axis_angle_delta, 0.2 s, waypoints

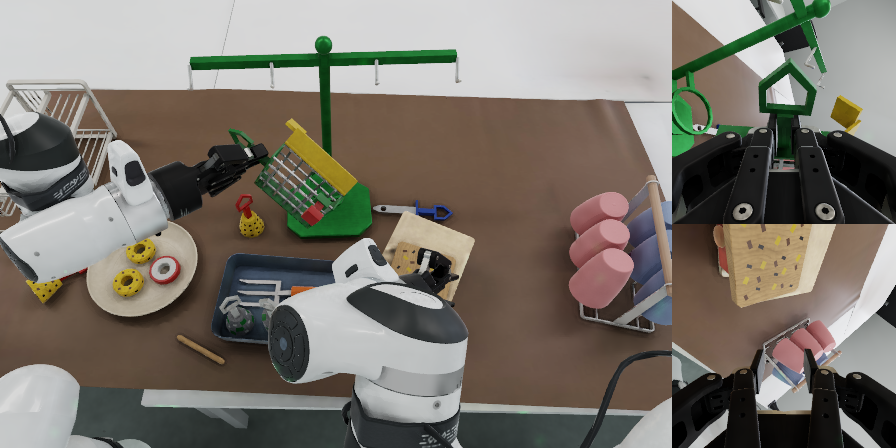R 256 -160 233, 45 -61 -65, 77 -11 63, 40. L 437 138 323, 64 -75 -16, -19 -36 91, 13. Camera -14 -2 856, 52 2 -85, 3 -100 0

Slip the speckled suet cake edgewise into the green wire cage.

right position: -0.9 -0.2 -0.6; rotation: -0.38 -0.89 0.24 13.0; gripper: 4.0
left position: 0.0 0.0 0.0; rotation: 0.80 -0.56 0.22 0.5; gripper: 0.0
